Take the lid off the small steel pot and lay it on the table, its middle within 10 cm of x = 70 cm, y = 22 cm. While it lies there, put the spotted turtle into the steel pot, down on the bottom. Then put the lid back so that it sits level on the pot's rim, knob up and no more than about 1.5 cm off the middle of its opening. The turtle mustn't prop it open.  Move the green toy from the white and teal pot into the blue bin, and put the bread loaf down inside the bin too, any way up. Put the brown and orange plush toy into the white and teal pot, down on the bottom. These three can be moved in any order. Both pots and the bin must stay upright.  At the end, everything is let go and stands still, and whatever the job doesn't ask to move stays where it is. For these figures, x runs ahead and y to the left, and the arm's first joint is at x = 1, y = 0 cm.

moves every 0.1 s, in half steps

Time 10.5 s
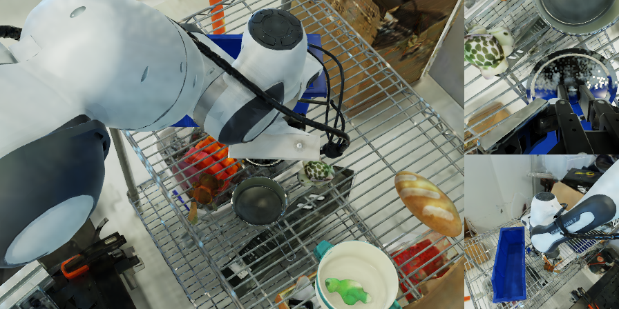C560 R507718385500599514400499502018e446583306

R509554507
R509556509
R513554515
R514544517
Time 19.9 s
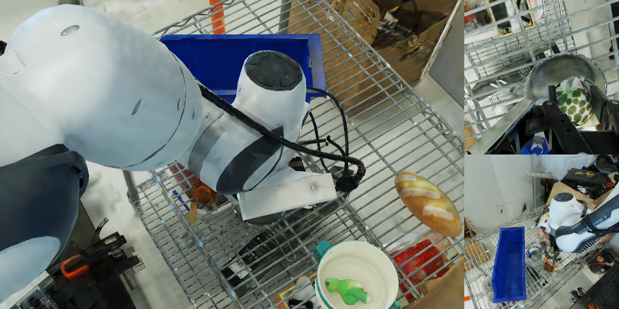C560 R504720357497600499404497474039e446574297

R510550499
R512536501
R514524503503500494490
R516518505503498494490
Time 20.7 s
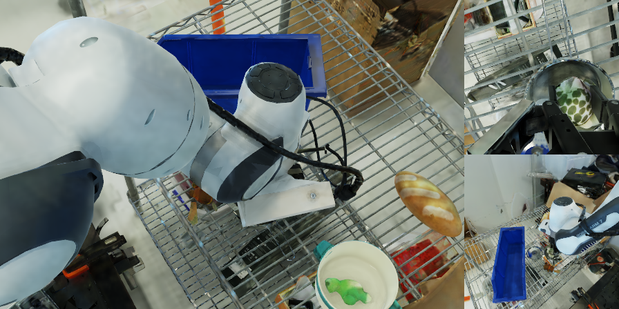C560 R504724356497600500403497474039e447577298

R510512501500498496507
R506506501500498496507
R504500502
R498472498
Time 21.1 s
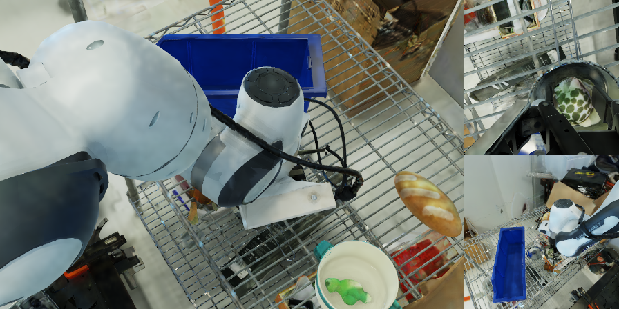C560 R506726357499600501404500473045e447578298

R493446495
R493402517506506501507
R493364537512510505507
R490382589521516508518
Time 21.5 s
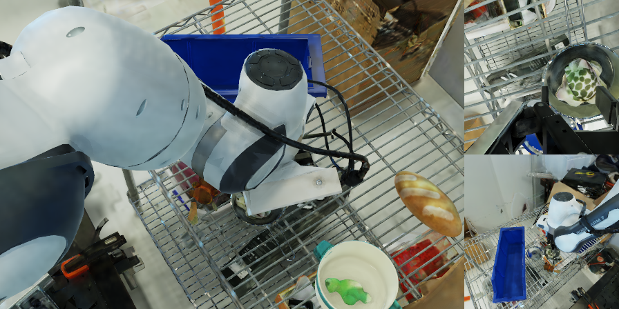C560 R508716362502600505403503475054e446575297

R488412628527522514511
R488480636530522515516
R492538629530522517507
R496570585524518516506
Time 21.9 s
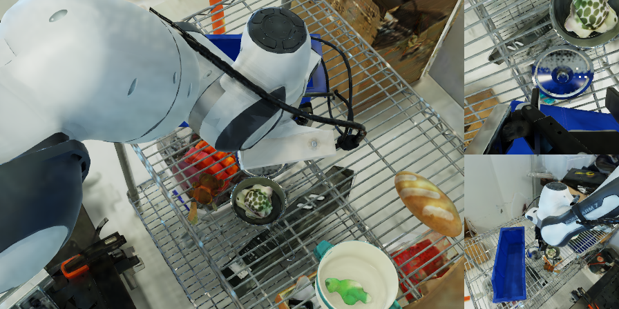C560 R507710381500598518401503484071e446575298

R501580550521516512500
R502556526515512509500
R501526514511508507500
R501500512509506505500
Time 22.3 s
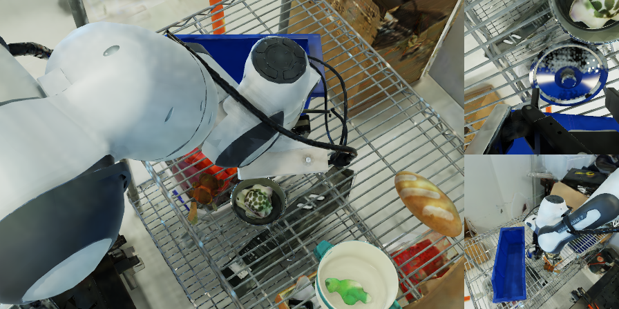C560 R507720384499597523401501489071e450584301

R499486510507504505500
R497484508507504505500
R495486507505504506500
R496490500505502506500
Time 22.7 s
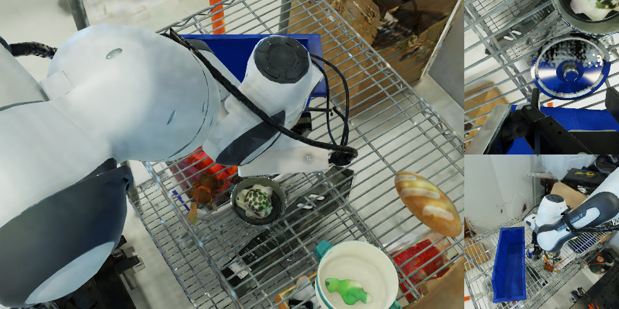C560 R508719386498597526400500491071e451584300

R496492498
R496494496
R495498494
R493500495
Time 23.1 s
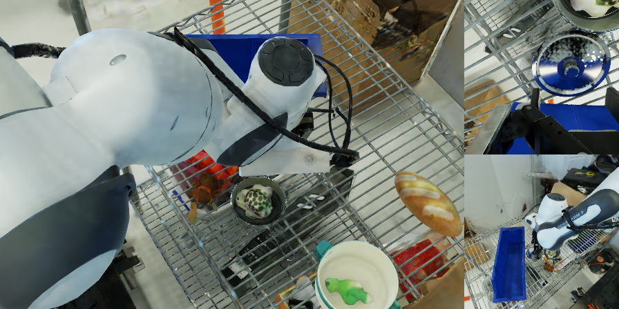C560 R508718386497596527400500492071e451584299

R493500495
R493500495
R493500495
R496498496
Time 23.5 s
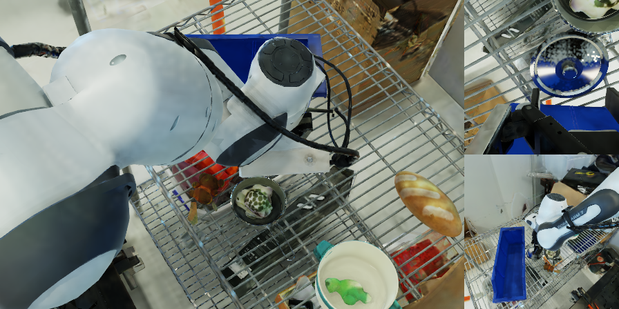C560 R508719386497596527400499491071e451584299

R498498496
R500496498
R500496498
R500496498
hold
